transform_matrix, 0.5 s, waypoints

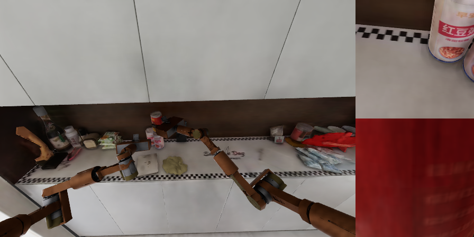R 744 136 209, 61 78 -15, 78 -62 1, 64. L 662 244 126, 84 12 -53, 14 -99 1, 83. Base. Camera 114 4 618, 86 1 -52, 0 -100 -2
right matrix: 0.086 0.785 0.614 0.744 0.121 -0.620 0.775 0.136 0.989 0.007 -0.149 0.209; gripper: 0.064
left matrix: 0.524 0.145 0.839 0.662 0.082 -0.989 0.120 0.244 0.848 0.006 -0.531 0.126; gripper: 0.083
base: 0.000 0.000 0.000

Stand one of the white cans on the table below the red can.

right matrix: 0.195 0.781 0.593 0.737 0.022 -0.608 0.794 -0.050 0.981 -0.142 -0.136 0.231; gripper: 0.059
left matrix: 0.523 0.144 0.840 0.662 0.080 -0.990 0.120 0.244 0.849 0.005 -0.529 0.126; gripper: 0.084
base: 0.000 0.000 0.001
